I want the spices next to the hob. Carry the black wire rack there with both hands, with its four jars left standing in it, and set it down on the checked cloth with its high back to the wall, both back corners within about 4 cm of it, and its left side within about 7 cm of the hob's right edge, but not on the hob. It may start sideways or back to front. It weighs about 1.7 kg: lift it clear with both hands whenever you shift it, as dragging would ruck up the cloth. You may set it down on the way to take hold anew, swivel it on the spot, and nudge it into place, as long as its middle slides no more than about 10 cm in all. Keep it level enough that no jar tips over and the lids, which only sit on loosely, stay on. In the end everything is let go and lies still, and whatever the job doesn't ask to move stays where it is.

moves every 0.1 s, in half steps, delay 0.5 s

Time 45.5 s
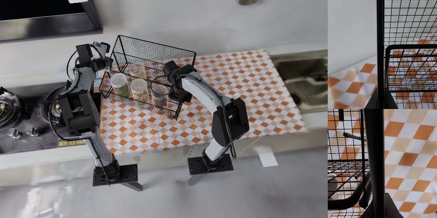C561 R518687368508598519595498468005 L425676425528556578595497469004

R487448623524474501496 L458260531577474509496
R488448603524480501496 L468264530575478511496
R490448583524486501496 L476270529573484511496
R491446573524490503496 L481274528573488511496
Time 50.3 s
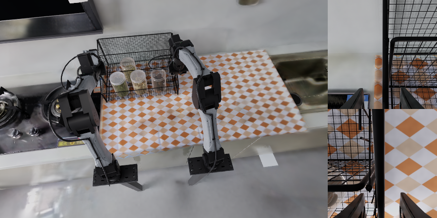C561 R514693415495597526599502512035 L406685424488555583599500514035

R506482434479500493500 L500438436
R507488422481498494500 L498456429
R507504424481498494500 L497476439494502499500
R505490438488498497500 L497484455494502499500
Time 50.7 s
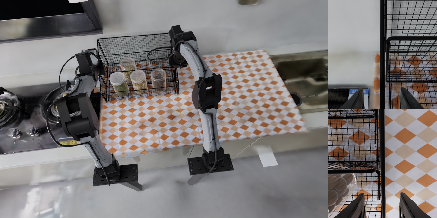C561 R514680415494596529599502511035 L408678420489555583599500513035

R502484464 L495496475
R501494478 L494504485
R500508482494500497500 L493506491
R500514484492500497500 L493504493
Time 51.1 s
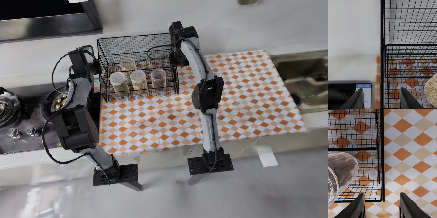C561 R515675408496597524599502511035 L409666410489552584599500513035

R500514484492500497500 L493500495
R500510486494500497500 L493500495
R499508488494498497500 L493498495
R499504490 L496498498
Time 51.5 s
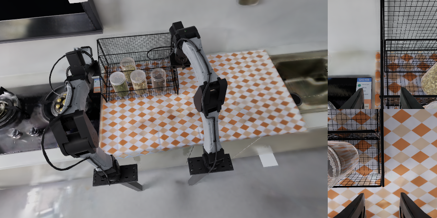C561 R516671404496597524599502511035 L409664407490554584599500513036

R501500494
L500496500
hold
hold
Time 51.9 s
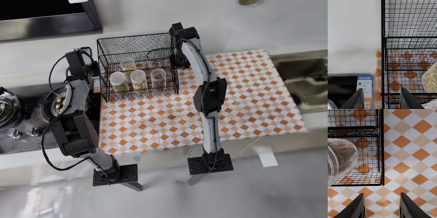C561 R516673403496598522599501511035 L409665406490554583599500513036

hold
hold
hold
hold
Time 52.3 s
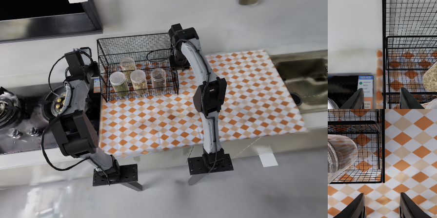C561 R516673402497598520599501511035 L408665406490555583599500512035

hold
hold
hold
hold
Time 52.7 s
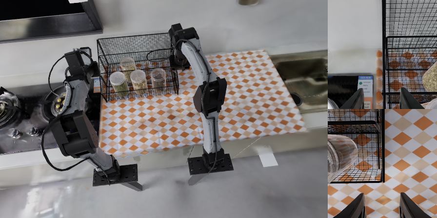C561 R516673402497598520599501511035 L408665406490555583599500512036

hold
hold
hold
hold
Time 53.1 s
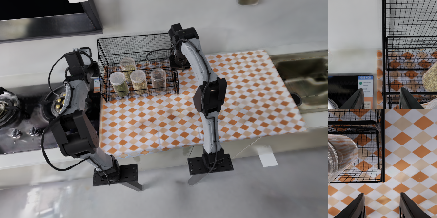C561 R516673402497598520599501511035 L408665406490555583599500512036

hold
hold
hold
hold
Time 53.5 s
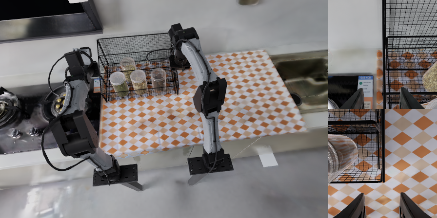C561 R516673402497598520599501511035 L408665406490555583599500512036

done
